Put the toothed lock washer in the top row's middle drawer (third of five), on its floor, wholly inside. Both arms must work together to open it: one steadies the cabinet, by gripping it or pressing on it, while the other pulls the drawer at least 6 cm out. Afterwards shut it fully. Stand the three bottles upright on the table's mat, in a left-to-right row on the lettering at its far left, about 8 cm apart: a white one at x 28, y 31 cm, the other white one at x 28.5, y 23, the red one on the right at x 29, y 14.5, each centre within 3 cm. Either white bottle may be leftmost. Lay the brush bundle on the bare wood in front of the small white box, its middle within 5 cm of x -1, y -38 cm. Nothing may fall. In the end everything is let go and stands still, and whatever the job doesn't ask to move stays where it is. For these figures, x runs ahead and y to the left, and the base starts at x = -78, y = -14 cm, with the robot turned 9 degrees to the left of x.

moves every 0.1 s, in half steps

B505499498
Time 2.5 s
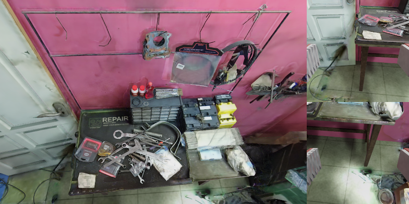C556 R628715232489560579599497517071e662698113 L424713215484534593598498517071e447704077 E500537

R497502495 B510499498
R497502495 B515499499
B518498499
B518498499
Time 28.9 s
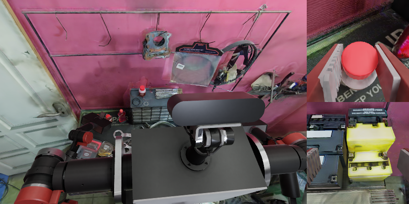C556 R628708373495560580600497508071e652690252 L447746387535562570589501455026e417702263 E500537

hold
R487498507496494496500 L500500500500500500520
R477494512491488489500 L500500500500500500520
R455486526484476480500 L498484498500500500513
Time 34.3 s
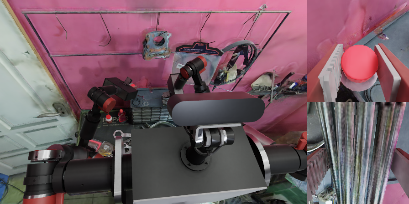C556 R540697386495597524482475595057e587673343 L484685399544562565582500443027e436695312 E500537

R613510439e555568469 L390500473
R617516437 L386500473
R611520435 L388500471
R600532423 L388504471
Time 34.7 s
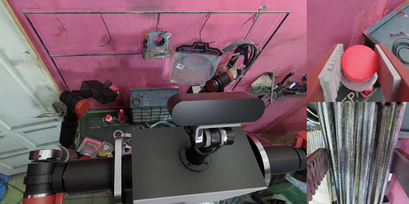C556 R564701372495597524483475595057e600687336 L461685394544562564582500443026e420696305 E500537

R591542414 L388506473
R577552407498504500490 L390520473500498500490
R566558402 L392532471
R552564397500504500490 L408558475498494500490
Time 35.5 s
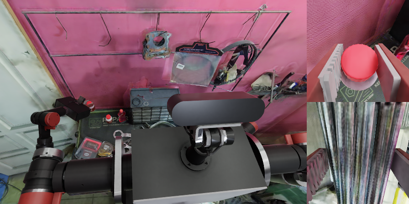C556 R588727331496597525488475596057e632705291 L427711385540562567586501448026e412701277 E500537

R540580397 L494616495498490498490
R531594411 L500616496500492500490
R521608426 L502616496500492500490
R515602447 L502598498498492500490
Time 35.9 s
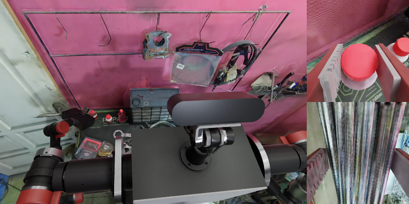C556 R593748314496597525489475596056e654697267 L427736385536562569589500454026e422703268 E500537

R510590461 L502582498498494500490e512500481
R502562482 L500554498e499498486
R501538494 L500534498
R500518500 L500514500
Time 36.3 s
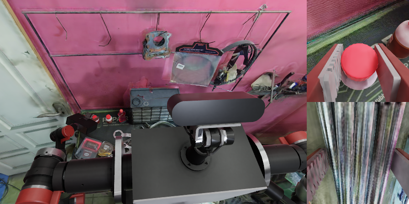C556 R594759311497597525489475596057e659694263 L427746385535563570589500455026e423704265 E500537

R502504500
hold
hold
R500500500498502500514 L498500500500500500520
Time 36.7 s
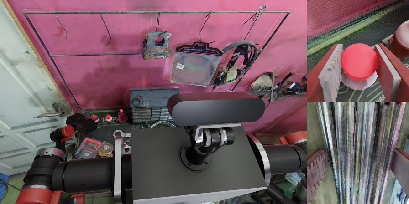C556 R593759311496597525488475596056e659694263 L427746385535563570590500455026e423704265 E500537

R500500500498502500513 L500500500500500500520
R500500500500500500507 L500500500500500500513
hold
hold
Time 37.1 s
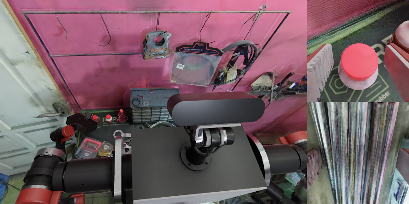C556 R593759312497597525488474596068e659694263 L427746385535563570589500455045e423704265 E500537

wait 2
R500482498 L500484498
R500464498 L498468496
R493430511506498503500 L503436492500504502500
R486404523512496503500 L509412489498506504500
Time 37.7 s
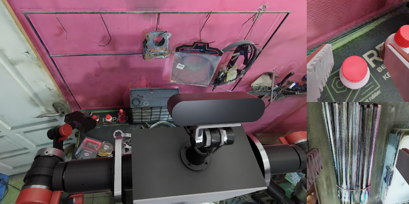C556 R593749312496596526488473596068e658694264 L428736384536563569589500454045e422703267 E500537

R464410557529488509500 L543412492491516513500
R445424587547480517500 L577420497484526523500
R440434599553478517500e522496518 L588420501483532526500
R438438600553476517500e526494521 L588422503485534529500e469476630
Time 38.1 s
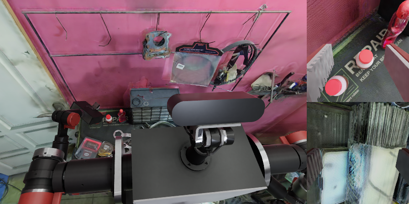C556 R581732330480581555480442579068e659696269 L444720382537576554578507437045e418701284 E500537

R436438598553476517500 L590424505483532528500
R438438598553478517500 L592424505483532528500
R428446593553482517500 L596426508483536528500
R419450588555486517500 L600432508483536528500
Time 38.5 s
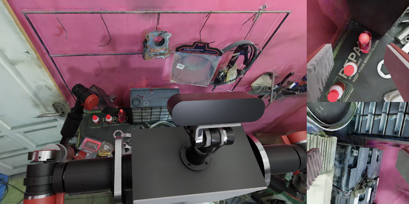C556 R569722349463555575479417551068e664695275 L461707383531588536561511421045e418692312 E500537

R404460577553494517486e442526496 L605442511481538530500
R395468570550500519486e407536481 L609450513481538530500
R386476557548504521481 L613460517481540532500
R380482550546508519486 L617470518479542532500
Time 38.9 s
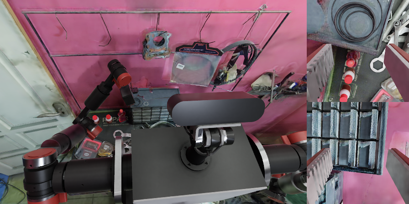C556 R545715366459513590495401512047e643703275 L487697386514598512530507405045e439670339 E500537

R381484542545510517481 L609480515481536528495
R389482543543510516486e354516552 L599490514483532526495
R419482530531506513489e386504535 L562510508490520515484
R446486519519504508493 L530524503498506504486
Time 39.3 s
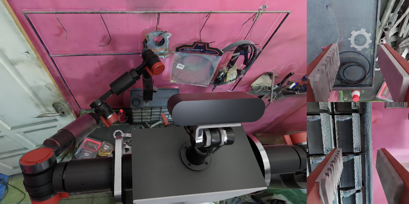C556 R526713373465486593505401487030e618706282 L504697388501600500510500400032e457654347 E500537

R475496510510502503500 L508520501498500502493
R492494503 L502504500
Re495498491
Re495498491
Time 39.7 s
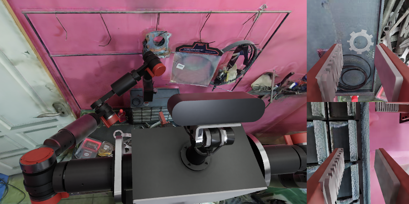C556 R524712375466482592506402483028e614706284 L504699388499600499510499401028e457654347 E500537

hold
hold
hold
hold
R486500517500500500494 L500520498500500500479
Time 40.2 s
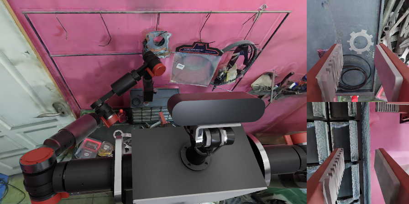C556 R524712375465483592506402484026e613706284 L505700388500600500510500401024e457655346 E500537

R473502536500500500494 L501540494500500500479
R476498540 L501542494500500500487
R484496539e466492499 L500536498
R494498522e472492481 L503520510
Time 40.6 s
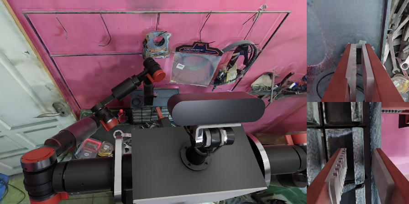C556 R520712383466482592506402483023e608705287 L505707387500600500510500400005e457659345 E500537

L506506519
R498500500500500500478 L508498523
R500500500500500500478 L510498523
R500500500500500500487e490496483 L507490515
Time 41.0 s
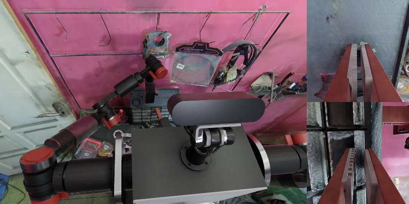C556 R519712382465482592505402483009e606704285 L507707392500600500510500400003e459655346 E500537

R500500500500500502493e486494481 L502480504
R500500500500502502493 L500486500500502500536
R500500500498500500493 L500496500500500500536
L500498500500500500527
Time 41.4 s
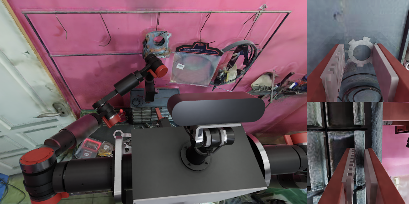C556 R519712382466483592505401484008e605704283 L506706392499600500510500400031e459654346 E500537

L500500500500500500515
hold
hold
hold
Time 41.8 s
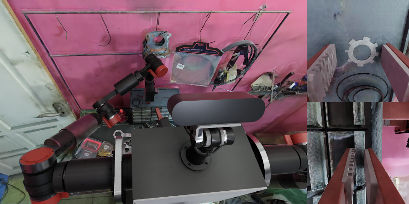C556 R519712382465483592505401483008e605704283 L506706392499600500510500400040e459654346 E500537

hold
hold
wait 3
L498502498
L498508498
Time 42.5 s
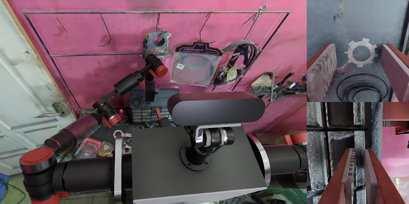C556 R519712382465483592505401484008e605704282 L507706392500600500510500400040e459654346 E500537

L500514496
L498516496
L498512498
L500506500
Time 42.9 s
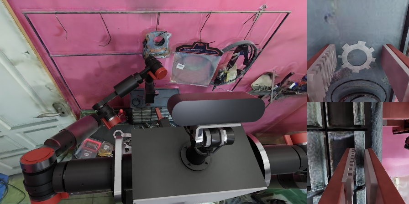C556 R519712382465483592505401484008e605704282 L507708391500600500510500400040e459656346 E500537

hold
hold
hold
hold
L500498500
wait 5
R501500486 L500502500
R503500470
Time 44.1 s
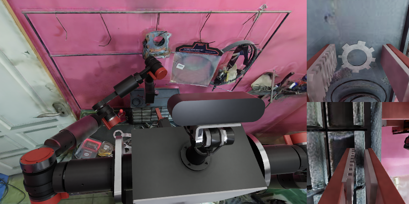C556 R519712381466483592505401484008e605704281 L507708391500600500510500400040e459656346 E500537

R504500456
R505500448
R505500446
R505500446e501490452
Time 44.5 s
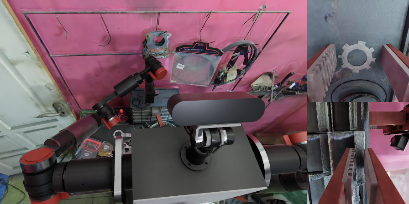C556 R521712370466483592505402483008e607703275 L507708391500600500510500400040e459656346 E500537

R504500454e498488456
R504500462
R502500480 L500498500
R501500494
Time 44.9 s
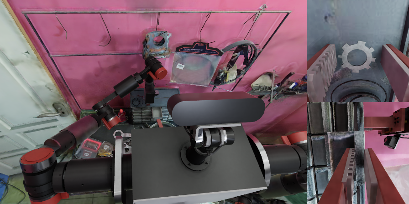C556 R521712365466483592505401484008e608702269 L507708391500600500510500400040e459656346 E500537

hold
L500502500
L500502500500500500483
L500500500500500500483
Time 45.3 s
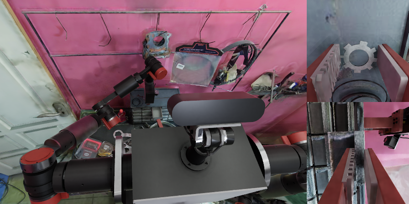C556 R521712364466483592505401484008e608702269 L507708391500600500510500400032e459656346 E500537

L500498500500500500490
L500498498500500500492
L500496498500500500492
L500498500500500500492
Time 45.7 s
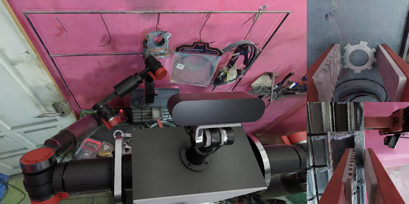C556 R521712364466483592505401484008e608702269 L506708391500600500510500400031e459656346 E500537

L500484500
L500468500
L524466476501500492490
L549472450502500484490
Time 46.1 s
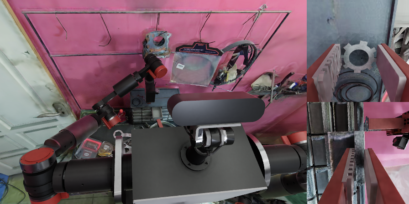C556 R521712364466483592505401484008e608702269 L509702388503600501511501401031e459656345 E500537

L559488433502502482490
L563498430502502480490
L547504448500500484490
L529502467499500490490
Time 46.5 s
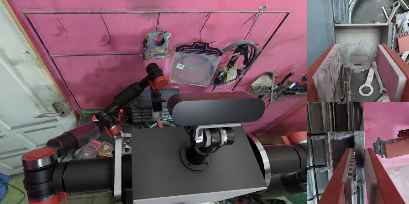C556 R521712364466483592505401484008e608702269 L520702376516599501510500400031e461665340 E500537

L514500483
L503500494
hold
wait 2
L499520506
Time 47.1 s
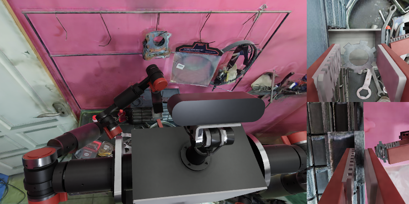C556 R521712364466483592505401484008e608702269 L522702375517598501510500400031e461667339 E500537

L497538510
L497556506
L498568502
L498556500
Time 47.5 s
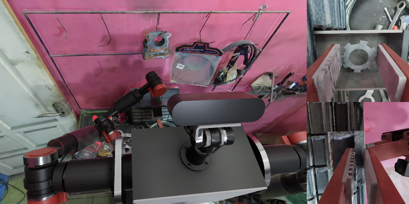C556 R521712364466483592505401484008e608702269 L522714376517598501510500400031e459671337 E500537

L498538500e508524479
L500516500500500500514e512516483
L502504496500500500506
hold
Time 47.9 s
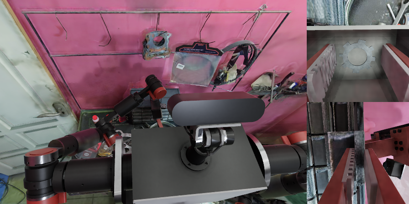C556 R521712364466483592505401484008e608702269 L521718376517599501510500400040e460674334 E500537

hold
hold
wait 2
L500482500
L500466500
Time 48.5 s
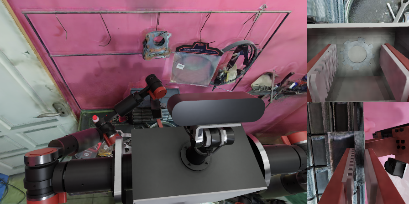C556 R521712364466483592505401484008e608702269 L521717376516599501510500400037e460674335 E500537

L502438502
L500416500
L502428500
L502450500
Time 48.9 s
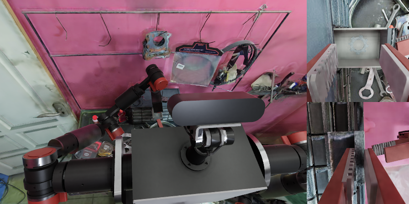C556 R521712364466483592505401484008e608702269 L521702376517599502510501400037e463667338 E500537

L500476500
L500494502
hold
hold
R498500516
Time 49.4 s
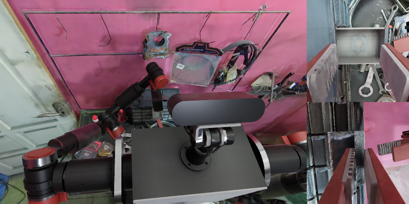C556 R521712365466483592505401484008e608702269 L521700376517599502510501400037e463666339 E500537

R497500532
R493500548
R492500560
R494498562
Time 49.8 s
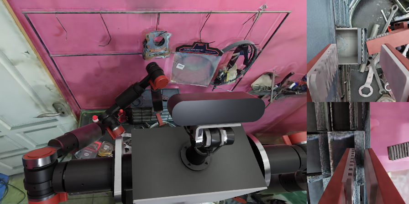C556 R520712375466483592505401484008e606703275 L521700376517599502510501400037e463666339 E500537

R494500558
R496500542
R498498526
R499498512
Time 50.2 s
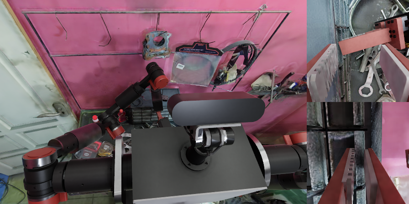C556 R519712382465483592505401484008e604703280 L521700376517599502510501400037e463666339 E500537

hold
hold
hold
R500500500500500502514
R500500500500500502513
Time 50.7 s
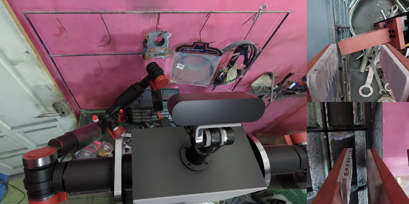C556 R519712382466483592507401484013e604703281 L521700376517599502510501400037e464666339 E500537

R500500502502500498508
hold
hold
hold
R503500486 L493494493
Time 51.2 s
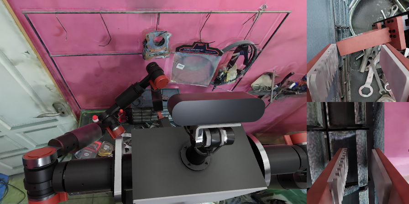C556 R519712383466483592507402484021e604703280 L521699376517599502510501400037e463666339 E500537

R506500474 L485492487
R513500453500500500508 L472488475500500500506
R520500438500500500508 L463484466500500500506
R519502450498500500509 L470488473500500500505
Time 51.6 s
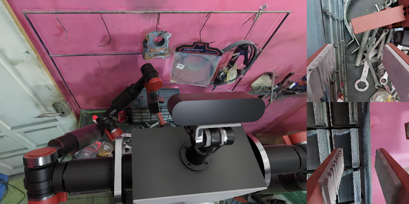C556 R522712373466483592507402484030e607703274 L516697371517599502509501400043e461669338 E500537

R513502465500500500506 L480492482
R506500482 L489496491
R502500496e495496487 L496498498
Re495496491
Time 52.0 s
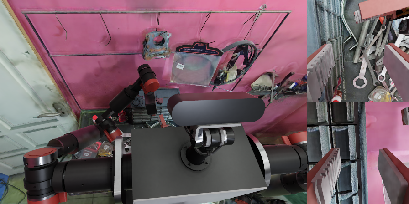C556 R524712370466482592507402483034e609703271 L514696369517599502509501400044e460670337 E500537

hold
hold
hold
hold
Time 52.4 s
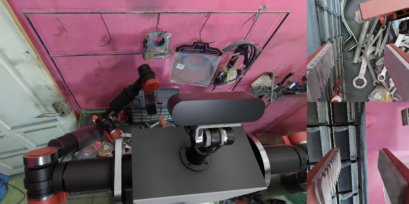C556 R524712370466482592507402483034e609702270 L514696369517599502509501400044e460670337 E500537

hold
hold
hold
hold
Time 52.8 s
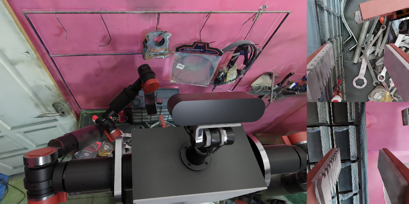C556 R524712370466482592507402483034e609702270 L514696369517599502509501400044e460670337 E500537

hold
hold
hold
hold
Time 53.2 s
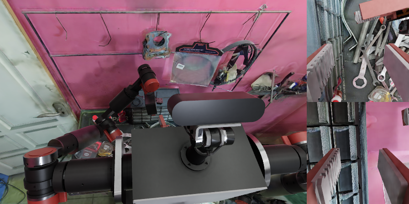C556 R524712370466482592507402483034e609702270 L514696369517599502509501400044e460670337 E500537

hold
hold
hold
hold
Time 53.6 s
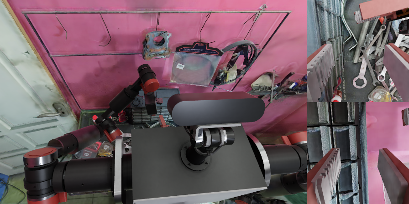C556 R524712370466482592507402483034e609702270 L514696369517599502509501400044e460670337 E500537

done
